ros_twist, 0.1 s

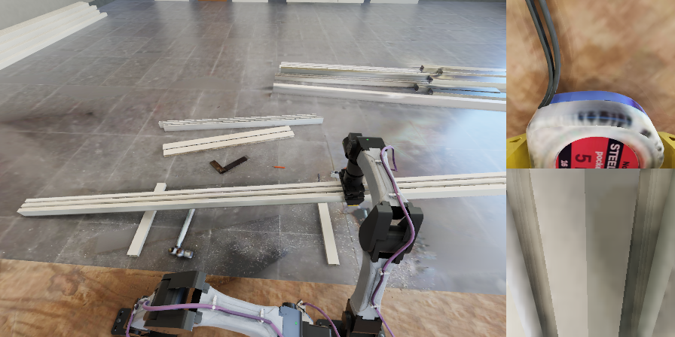R 396 -344 181, 7 -15 -99, -100 -1 -6, 64. L -29 -95 22, 3 0 -100, -75 -66 -2, 72. Camera -123 -26 845, 69 4 -73, 5 -100 0

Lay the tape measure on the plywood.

right_twist: {linear: {x: 0.000, y: 0.000, z: 0.000}, angular: {x: 0.00, y: 0.00, z: 0.00}}
right_gripper: {position: 0.023}
left_twist: {linear: {x: 0.000, y: -0.009, z: 0.005}, angular: {x: -0.09, y: 0.00, z: 0.00}}
left_gripper: {position: 0.093}
